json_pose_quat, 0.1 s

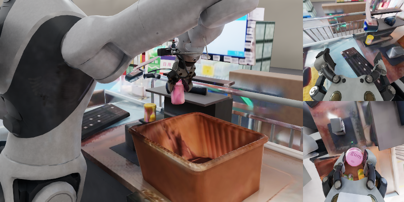R 380 -153 273, 21 49 -85, 94 -33 5, 52. L 357 438 281, 89 -38 -25, -39 -92 4, 121. Camera -317 -750 483, 66 70 -27, 72 -69 -1
{"right": {"position": [0.380, -0.153, 0.273], "rotation": [0.142, -0.779, -0.562, -0.239], "gripper": 0.052}, "left": {"position": [0.357, 0.438, 0.281], "rotation": [0.136, 0.776, -0.144, 0.599], "gripper": 0.121}}

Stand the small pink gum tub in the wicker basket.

{"right": {"position": [0.375, -0.186, 0.267], "rotation": [0.139, -0.777, -0.565, -0.239], "gripper": 0.011}}
